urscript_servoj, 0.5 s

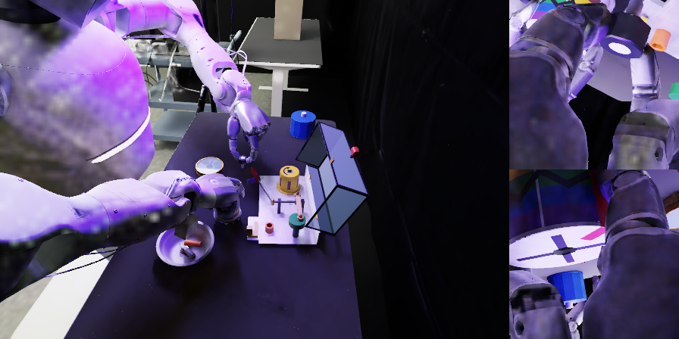R joints 86 -44 -33 111 -107 -19 -28, 367 -14 81, 13 35 -93, -91 -34 -25, 67, tips -57 -54 197, -57 -140 202, -27 -77 97, -7 -80 92, 12 -87 82. L joints 81 -66 -16 105 -92 -5 5, 387 134 120, -13 -46 -88, 96 -28 0, 20, tips -46 77 188, -44 112 194, -27 81 97, -7 82 90, 12 88 79. Camera 516 -567 653, -10 77 -63, 99 13 0
servoj([1.5088, -0.7736, -0.5708, 1.9362, -1.8686, -0.3349, -0.4966]) # right
rq_move(73) # right
set_thumb([-0.057, -0.054, 0.197]) # right
set_index([-0.057, -0.140, 0.202]) # right
set_middle([-0.027, -0.077, 0.097]) # right
set_ring([-0.007, -0.080, 0.092]) # right
set_little([0.012, -0.087, 0.082]) # right
servoj([1.4140, -1.1474, -0.2727, 1.8403, -1.6049, -0.0939, 0.0876]) # left
rq_move(199) # left
set_thumb([-0.046, 0.077, 0.188]) # left
set_index([-0.044, 0.112, 0.194]) # left
set_middle([-0.027, 0.081, 0.097]) # left
set_ring([-0.007, 0.082, 0.090]) # left
set_little([0.012, 0.088, 0.079]) # left

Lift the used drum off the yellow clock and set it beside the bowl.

servoj([1.4136, -0.7620, -0.5443, 1.8681, -1.9229, -0.3625, -0.4830]) # right
rq_move(119) # right
rq_move(241) # left
set_thumb([-0.046, 0.076, 0.188]) # left
